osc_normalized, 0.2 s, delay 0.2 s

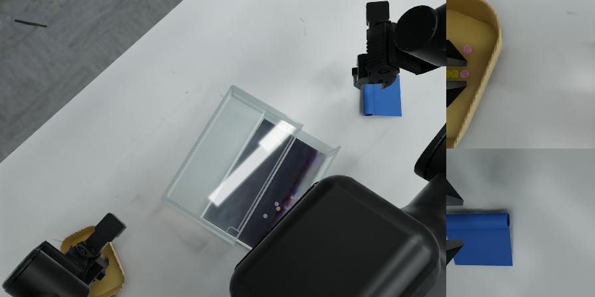R 166 -448 88, -18 -17 -97, -70 -67 25, 40. L 326 312 28, 0 0 -100, -100 -9 0, 17. Camera 192 27 1030, 12 -11 -99, -70 -71 0

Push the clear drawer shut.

[0.000, 0.000, 0.000, 0.000, 0.000, 0.000, 0.26, -0.002, -0.001, 0.161, 0.000, 0.000, 0.000, 0.67]
